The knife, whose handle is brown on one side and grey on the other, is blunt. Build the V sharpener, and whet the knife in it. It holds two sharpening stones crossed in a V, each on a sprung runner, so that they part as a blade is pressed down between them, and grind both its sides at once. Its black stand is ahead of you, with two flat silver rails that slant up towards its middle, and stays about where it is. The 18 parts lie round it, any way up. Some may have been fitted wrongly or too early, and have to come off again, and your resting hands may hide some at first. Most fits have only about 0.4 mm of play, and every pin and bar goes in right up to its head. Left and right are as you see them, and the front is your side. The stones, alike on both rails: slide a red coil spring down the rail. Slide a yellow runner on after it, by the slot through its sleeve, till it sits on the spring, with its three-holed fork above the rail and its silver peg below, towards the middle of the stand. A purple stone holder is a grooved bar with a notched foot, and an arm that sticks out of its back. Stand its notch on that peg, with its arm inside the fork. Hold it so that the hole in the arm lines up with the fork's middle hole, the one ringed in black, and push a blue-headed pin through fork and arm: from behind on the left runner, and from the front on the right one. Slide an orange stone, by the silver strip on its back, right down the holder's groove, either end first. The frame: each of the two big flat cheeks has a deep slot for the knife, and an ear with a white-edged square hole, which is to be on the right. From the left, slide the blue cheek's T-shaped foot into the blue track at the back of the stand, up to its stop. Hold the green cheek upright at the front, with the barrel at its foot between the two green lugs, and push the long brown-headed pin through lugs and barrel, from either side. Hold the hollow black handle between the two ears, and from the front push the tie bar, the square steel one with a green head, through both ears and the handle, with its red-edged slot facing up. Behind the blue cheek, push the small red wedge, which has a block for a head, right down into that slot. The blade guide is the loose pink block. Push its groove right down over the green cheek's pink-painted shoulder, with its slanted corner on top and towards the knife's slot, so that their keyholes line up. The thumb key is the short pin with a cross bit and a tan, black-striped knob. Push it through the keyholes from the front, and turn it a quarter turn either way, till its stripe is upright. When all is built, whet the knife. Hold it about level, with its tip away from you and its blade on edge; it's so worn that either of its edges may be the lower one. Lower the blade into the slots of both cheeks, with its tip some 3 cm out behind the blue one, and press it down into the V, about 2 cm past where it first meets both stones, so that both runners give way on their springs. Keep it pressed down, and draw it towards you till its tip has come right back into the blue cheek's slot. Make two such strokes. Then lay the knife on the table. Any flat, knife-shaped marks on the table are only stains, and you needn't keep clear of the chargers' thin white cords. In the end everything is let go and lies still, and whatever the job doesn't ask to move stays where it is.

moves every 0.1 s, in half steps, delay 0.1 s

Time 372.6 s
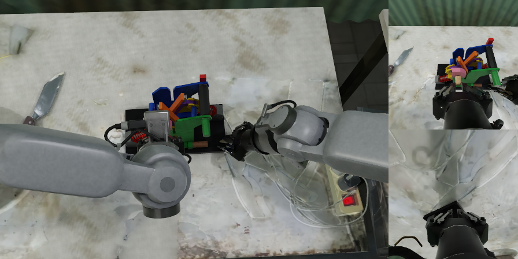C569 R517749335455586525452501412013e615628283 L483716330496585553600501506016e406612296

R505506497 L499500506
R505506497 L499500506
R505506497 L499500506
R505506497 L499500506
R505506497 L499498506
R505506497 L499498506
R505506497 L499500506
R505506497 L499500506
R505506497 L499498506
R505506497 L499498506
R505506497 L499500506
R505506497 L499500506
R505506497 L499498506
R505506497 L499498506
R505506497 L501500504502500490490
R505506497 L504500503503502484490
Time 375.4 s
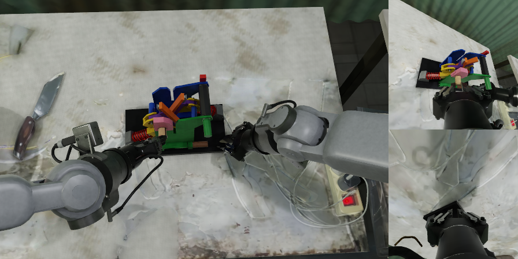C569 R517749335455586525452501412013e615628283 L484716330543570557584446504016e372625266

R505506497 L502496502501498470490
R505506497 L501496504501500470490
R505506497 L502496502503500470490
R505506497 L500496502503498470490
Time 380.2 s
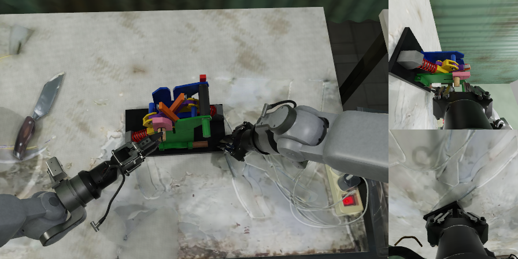C569 R517749335455586525452501412013e615628282 L485714331581501559501400500030e372640265

R505506497
R505506497
R505506497
R505492497 L489502492
R505478497 L478500484
R509448493 L461502479501498504524
R510426491502498502500 L449500479501498508524e480466472
R510392491505496507500 L427502488502498525516e471440446
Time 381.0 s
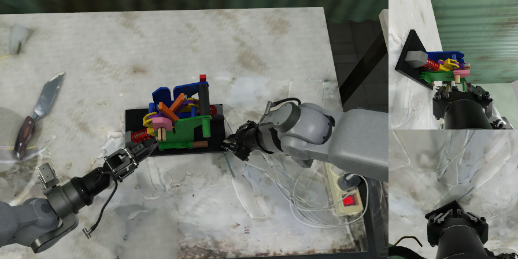C569 R519743334456587525452500413013e618625279 L479715327580502559503400500043e369638260

R512370488505496509500 L414504495503498541500
R492352497508494512500 L399500509504496549500
R471348503510492514500 L398496515503498553500
R441356514511492516500 L397492523505502556500
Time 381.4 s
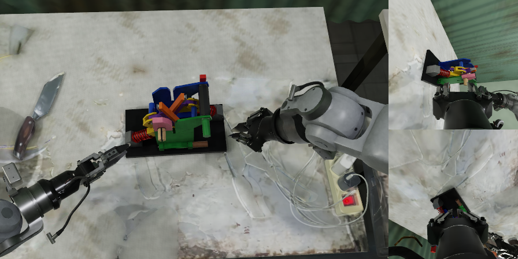C569 R520718332451583526454500411013e625618268 L461719325576528559534406501053e363627243

R425368526511494516500 L400490528505504554500
R407398531510494514500 L401490536503506555500
R402420538510494512500 L403492536503510555500
R412454538509496508500 L404490542501514555500
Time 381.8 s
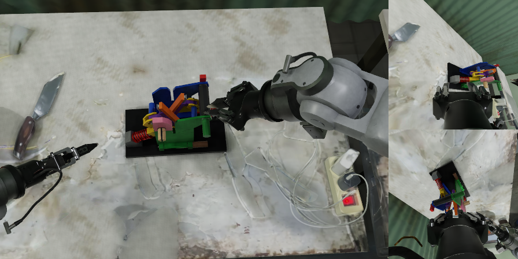C569 R504695338441576529458502409013e622613270 L440722328561557554569428498053e360627222

R425474536505496507500 L402500540497514554500
R450492522 L403502544497518556500
R469494517 L404508540493520556500
R484496509 L405514543489522553500
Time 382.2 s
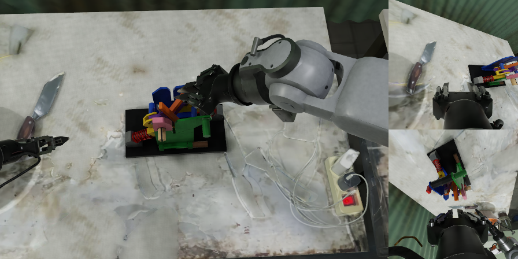C569 R491691343438573529460502408013e614610280 L420724333540580545591460490053e360624226

R491496503 L406520541487522553500
R498496502e494478497 L412526538486522548500
R498496500e492472497 L424532532483522542500
R500494502 L439534524484516534500e553432606
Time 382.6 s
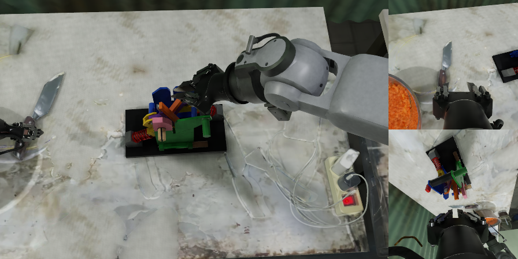C569 R490691344438573529460502409013e613609281 L403729340515594531597492476053e365613244

R498494500 L448530522487512528500e553446592
R498494500 L465522514491508517500
R498494500 L476518510494506511500
R498494500e496484497 L487510504e520482526
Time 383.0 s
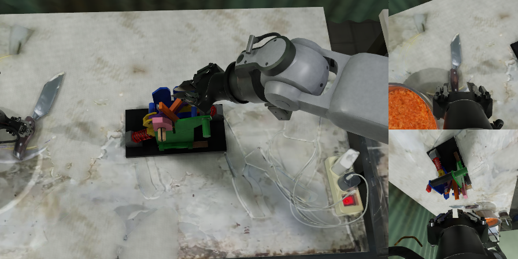C569 R490691344438573529459502409013e612607281 L395734343502597523595505468053e373604260

R498494500e496484497 L498502502e516482515
R496494499 L495496503
R496496499 L499496506
R496494499 L501498506
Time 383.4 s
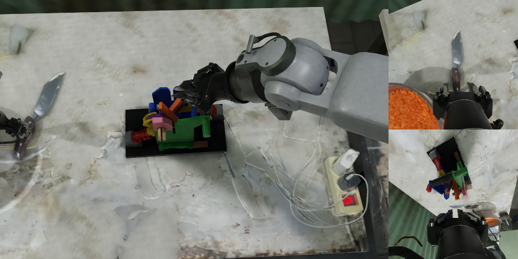C569 R490691344438573530459503409013e612605281 L394735343500598521594507468053e375602263

R498494500 L501496506
R498494500 L499498504
R498494500 L499498504
R498496500 L499498504
L499498504
L499498504
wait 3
L499508504500500498500
L499520508501500494500
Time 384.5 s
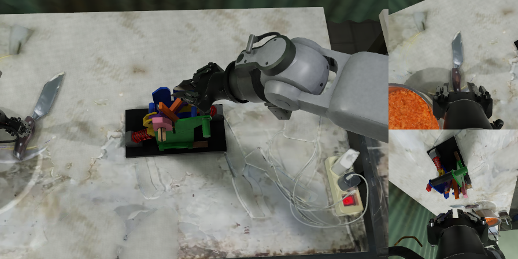C569 R490691344438572529460503409013e612605281 L394735344501598522594506468053e376602264

L494538511501500492500
L492550513499500492500e529502545
L494548509e537494555
L489540504
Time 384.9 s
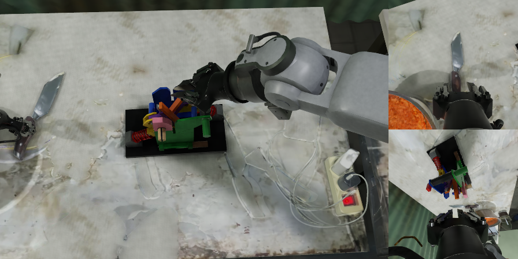C569 R490691344438572529460503409013e612605281 L394742347507597523595501467053e378604268

L494530501
L498520500
L502506502500498500460e517492517
L504502501500500500460e516488515
